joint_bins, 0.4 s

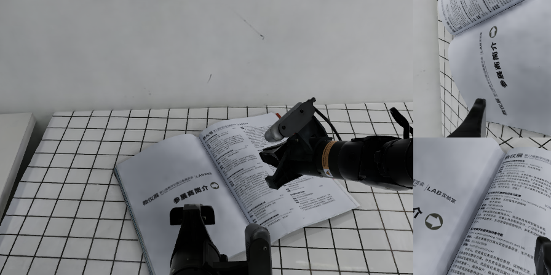R joints 19 110 -54 -60 -23 39, 414 -66 87, 57 56 -60, 72 -69 3, 0. L joints -77 95 -43 71 55 -38, 239 55 120, 79 0 -61, -61 -3 -79, 78. Camera 8 30 588, 67 2 -74, 0 -100 -3

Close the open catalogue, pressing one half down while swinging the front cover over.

127 144 112 114 119 138 0 117 149 118 130 139 123 202
